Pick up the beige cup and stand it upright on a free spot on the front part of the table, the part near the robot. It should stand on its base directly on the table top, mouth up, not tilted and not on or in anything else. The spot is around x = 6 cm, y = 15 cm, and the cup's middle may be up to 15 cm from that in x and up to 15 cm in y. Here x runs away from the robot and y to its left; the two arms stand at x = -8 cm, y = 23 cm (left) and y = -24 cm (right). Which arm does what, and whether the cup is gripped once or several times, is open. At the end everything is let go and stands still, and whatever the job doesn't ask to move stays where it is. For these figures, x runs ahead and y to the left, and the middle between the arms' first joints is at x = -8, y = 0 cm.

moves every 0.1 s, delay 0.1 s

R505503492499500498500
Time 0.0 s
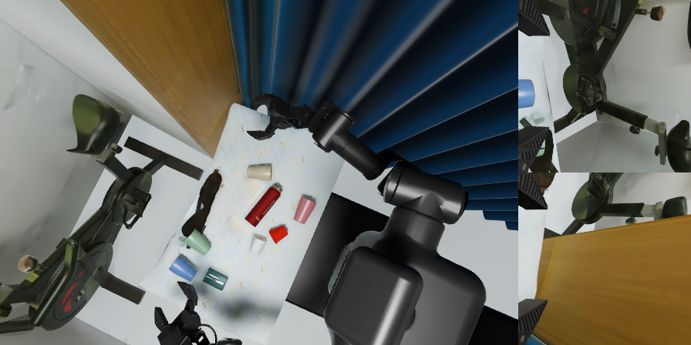C583 R489775335420558513517501598108e607732269 L419778182440558555566498575108e541737133

R510505484498499497500
R517511471497498495500e524493500
R523516463497497492500e529490500
R529522456497496490500
R529525453495497490500
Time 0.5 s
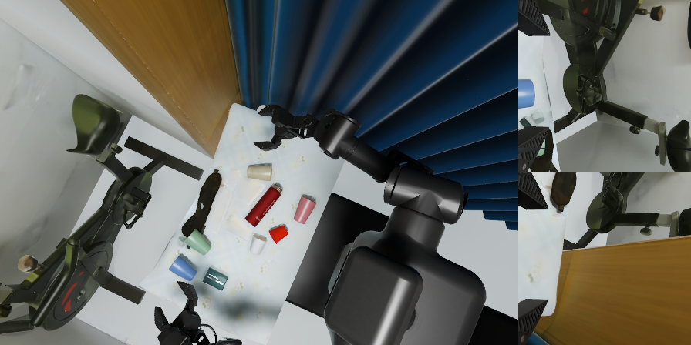C583 R497780323425566509515504599108e614730268 L419778182440558555566498575108e541737133

R529530452495497490500e524490495
R527532453495496490500e522489500
R526538455495496489500
R522540458495497490500
R516540466495497491500
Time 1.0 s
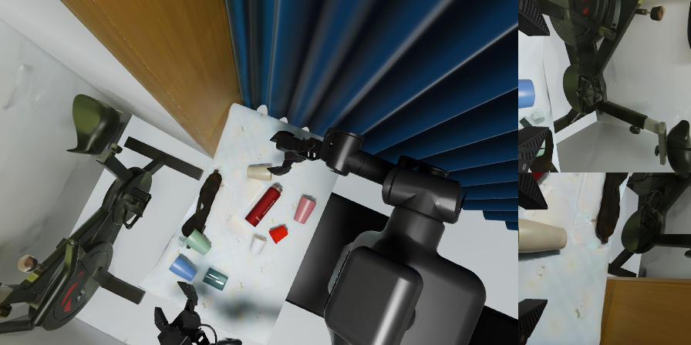C583 R510796300438578499511510599108e623727265 L419778182440558555566498575108e541737133

R511539474496497492500e497500509
R503529486498498495500e495501514
R499520494499498496500
R498509498
R499502499
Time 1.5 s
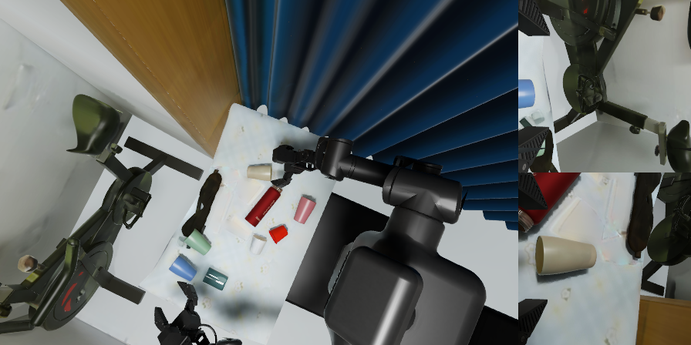C583 R513811290446584492509515599108e620728267 L419778182440558555566498575108e541737133

hold
hold
R494510501497500498489
R488518502494500496489
R482523501492500496490
R481525498491500495495
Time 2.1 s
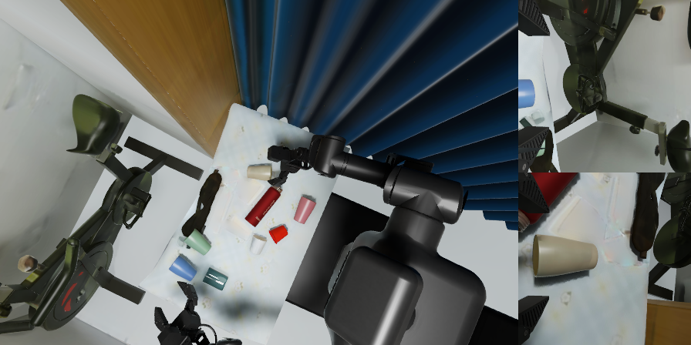C583 R509818290450586486510522597098e614730270 L419778182440558555566498575108e541737133

R484525496494500496500e472505515
R483523496e480503511
R490519497
R493513497
R496506498
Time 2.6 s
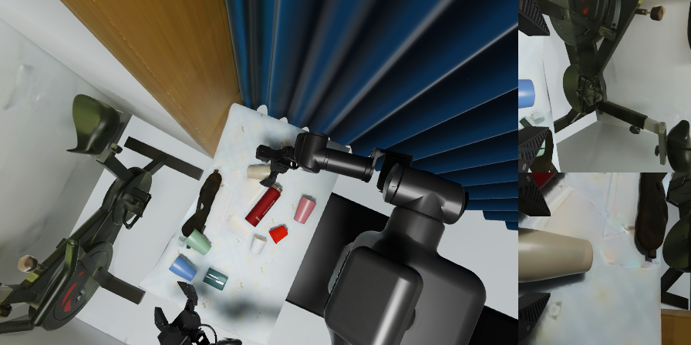C583 R504828289453586481511527596097e604732275 L419778182440558555566498575108e541737133

R498501499
hold
hold
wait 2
R499500500500500500460
R499501500500500500460
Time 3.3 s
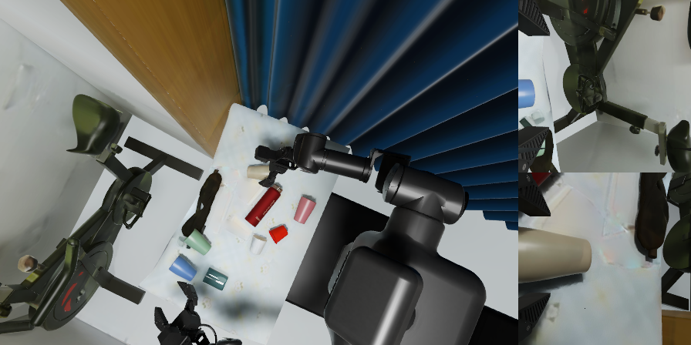C583 R503829288453586481511527596094e602732275 L419778182440558555566498575108e541737133

R499501500500500500460
R500501500500500500460
R500500500500500500460e502498506
R500500500500500500460e502498506
R500500502501499500460
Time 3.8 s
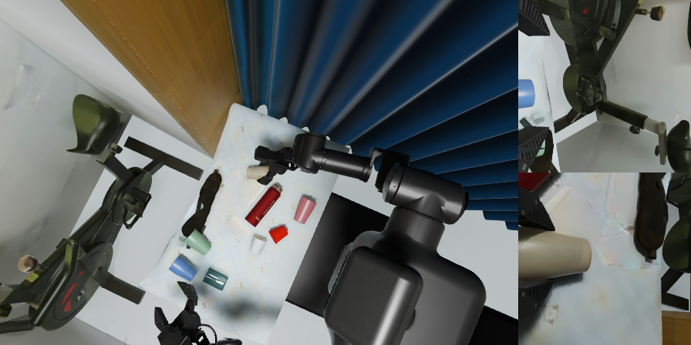C583 R503829288453586481511527596064e602732275 L419778182440558555566498575108e541737133

hold
hold
hold
hold
hold
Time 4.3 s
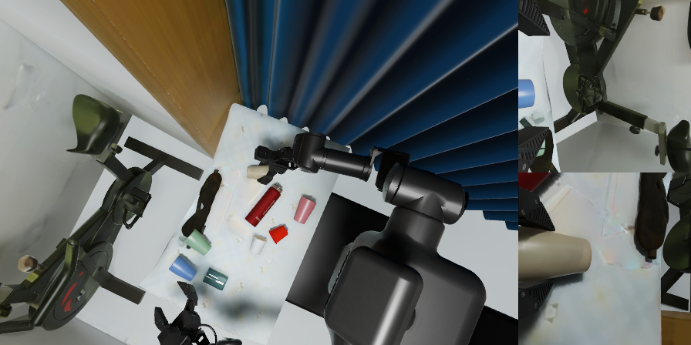C583 R503829288453586481510526596064e602732276 L419778182440558555566498575108e541737133

hold
hold
R500493500
R500486500
R500474498500498501490
R500466497501497502490
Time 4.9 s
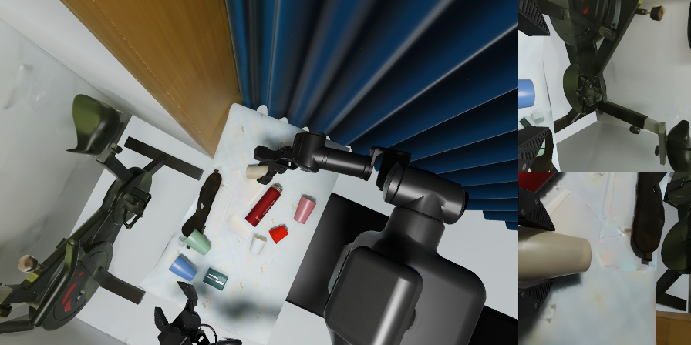C583 R502823288453586481509526596064e605731278 L419778182440558555566498575108e541737133

R498458489503487506490
R498454480504478509490
R499461470508472512490
R500469462510469515490
R505480453510468515490
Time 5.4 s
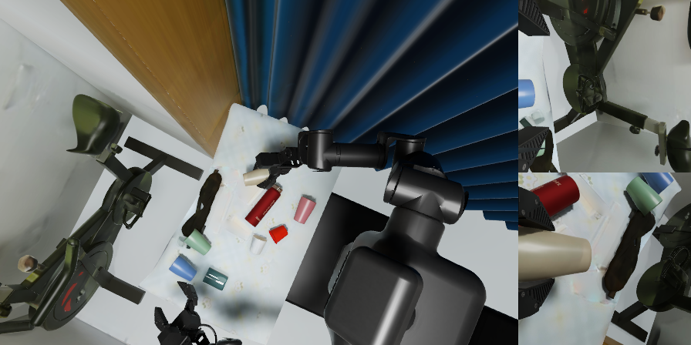C583 R499803279447580472473515595064e613725287 L419778182440558555566498575108e541737133

R506486453511469515490
R507490452511470515490
R507492453512471516490
R507495454513471517490
R506497455514472518490
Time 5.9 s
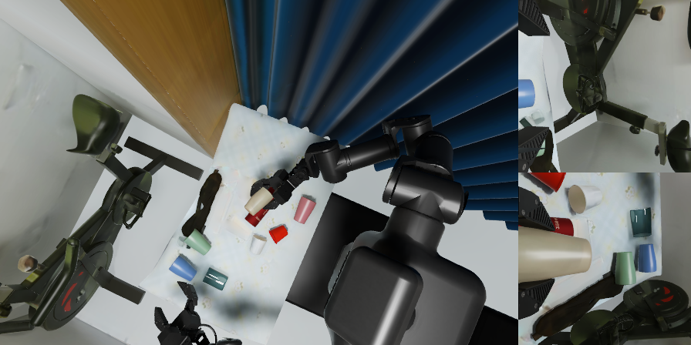C583 R500795253443570457425476561064e617717299 L419778182440558555566498575108e541737133

R506498457515473519490
R506498457515473519490
R506499459516474519490
R505499460517474520490
R505500460517475520490
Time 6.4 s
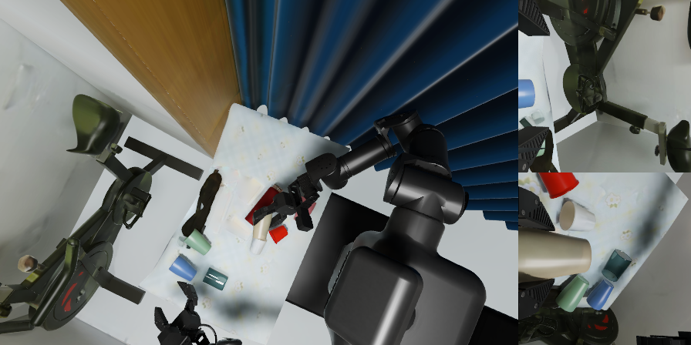C583 R502794234442564450422439513064e612717302 L419778182440558555566498575108e541737133

R504500460516476520490
R505499460516476520490
R504500462517476521490
R504500462517476522490
R505500462518477522490
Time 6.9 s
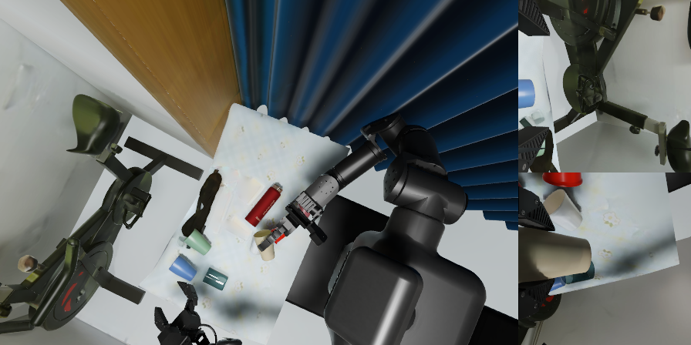C583 R505794212442559443463419454064e603721300 L419778182440558555566498575108e541737133

R506501463518478521490
R506501462517477521490
R506503464518477522490
R506504465518478523490
R508505464518478522490
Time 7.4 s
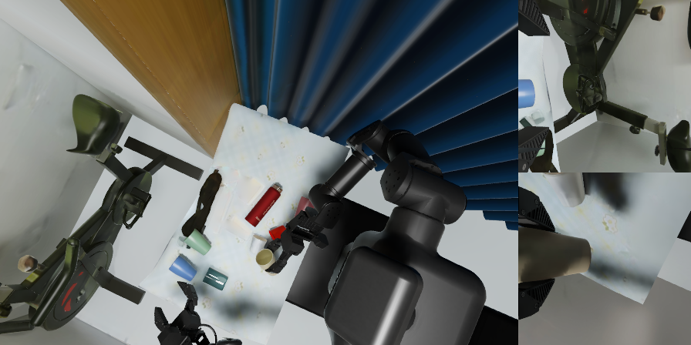C583 R508796196443557440514435425064e595724297 L419778182440558555566498575108e541737133

R508506465518478522490
R507509468518478523490
R508512470518478522490
R509518472516481519490
R508522475514483518490e484508480
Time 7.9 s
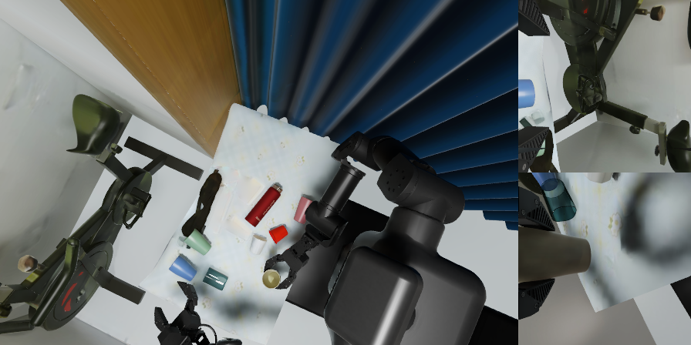C583 R512802181445555437563479426064e585728291 L419778182440558555566498575108e541737133

R507527483510488512490
R505527488506493507490
R502521493503497504490
R501515495
R501507497
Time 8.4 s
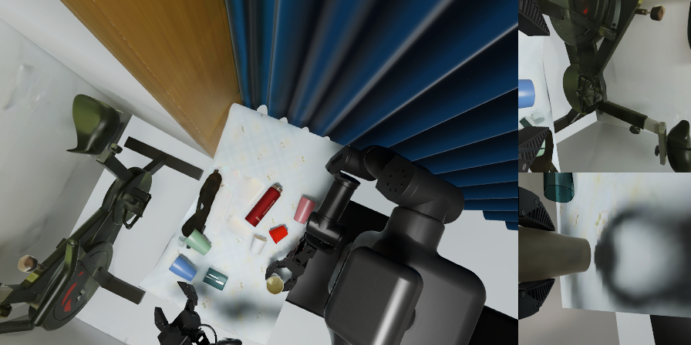C583 R514815175445555437576501435064e580731283 L419778182440558555566498575108e541737133

R501501497
R500498497
R500498497
R500498497
R500497497
R500498498
R500499498
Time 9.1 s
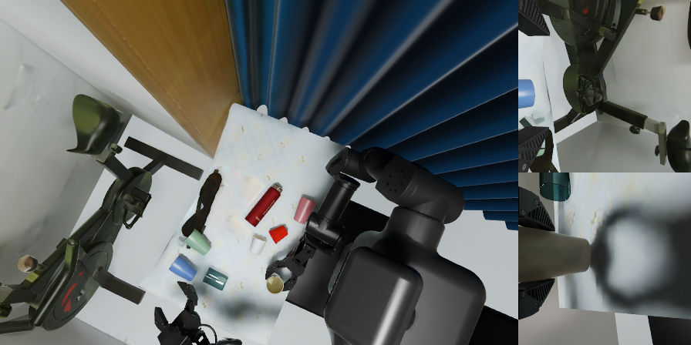C583 R514816175445555437576501435064e580731282 L419778182440558555566498575108e541737133

hold
hold
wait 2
R500505500
R500509500
R501510501
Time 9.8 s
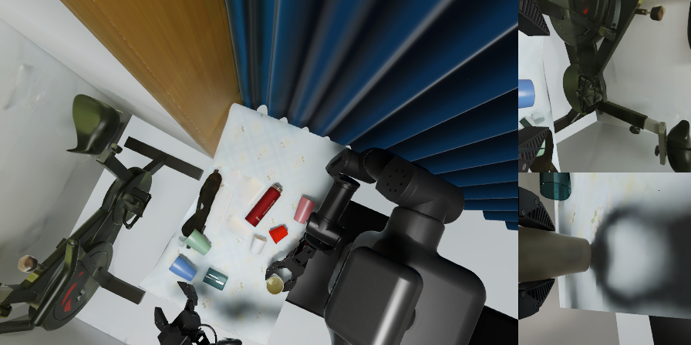C583 R514817174445555437576500435064e580731281 L419778182440558555566498575108e541737133

R501509500
R500507500
R500505499
R500502500
hold
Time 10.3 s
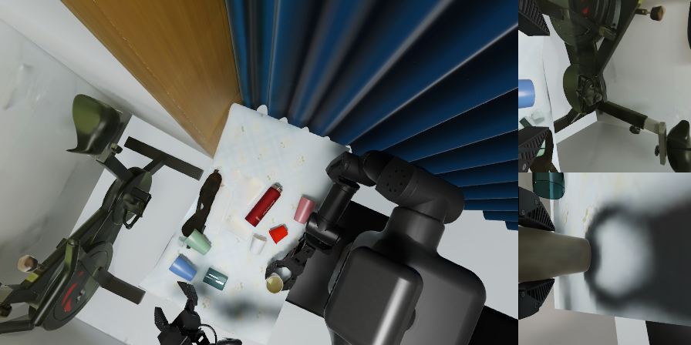C583 R514820174445554436576500435064e580732279 L419778182440558555566498575108e541737133

R501502501
hold
R501502501
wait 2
R501500501500500499537
R502500502500500499537
R502498502500500500533
R502496502499501500518
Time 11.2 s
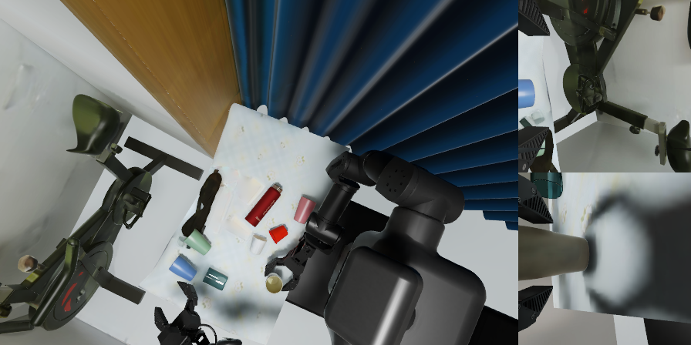C583 R515820174446555436576500435088e580732280 L419778182440558555566498575108e541737133

R504491506499501500505
R506487509
R512475516
R516463521
R515459520
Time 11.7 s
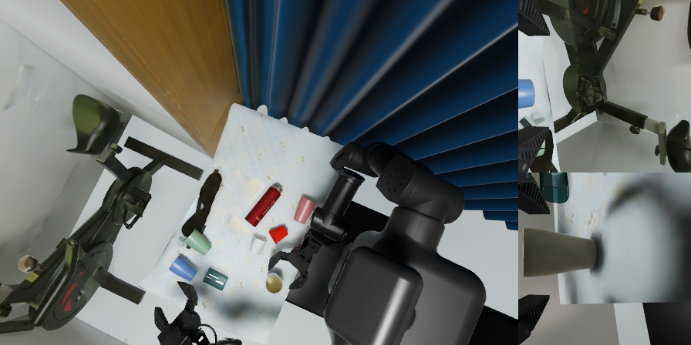C583 R519813180446555437576499434100e584729287 L419778182440558555566498575108e541737133

R512458516
R508465510
R504473507
R501485503
R499494501
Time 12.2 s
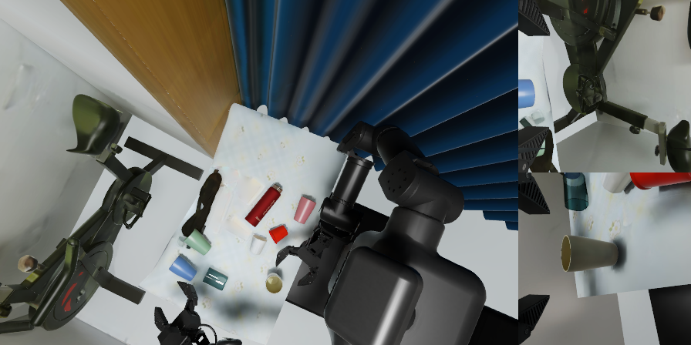C583 R525797186446555436576499435100e589723300 L419778182440558555566498575108e541737133

R499498501
R499498501
R498499501
R499499500
hold
hold
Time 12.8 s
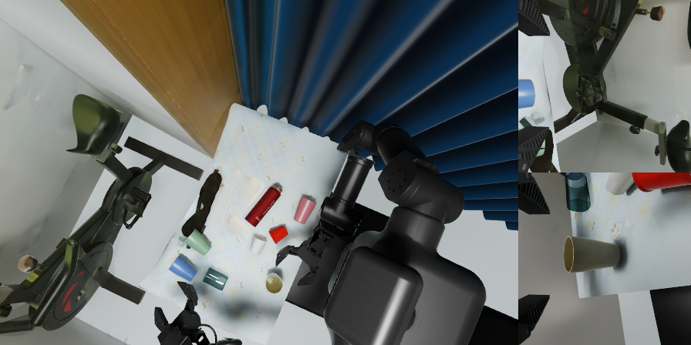C583 R525796186445555436576499435100e589722301 L419778182440558555566498575108e541737133

hold
hold
hold
hold
hold
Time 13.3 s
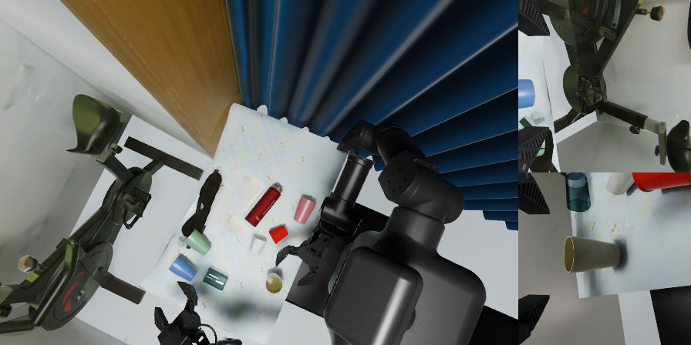C583 R525796186445555436576499434100e589722301 L419778182440558555566498575108e541737133

hold
hold
hold
hold
hold
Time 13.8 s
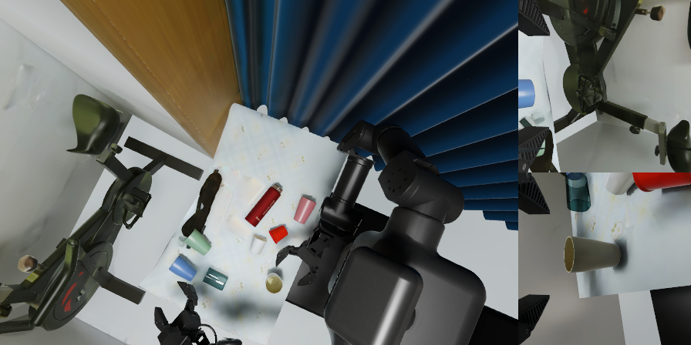C583 R525796186445555436576499434100e589722301 L419778182440558555566498575108e541737133

done
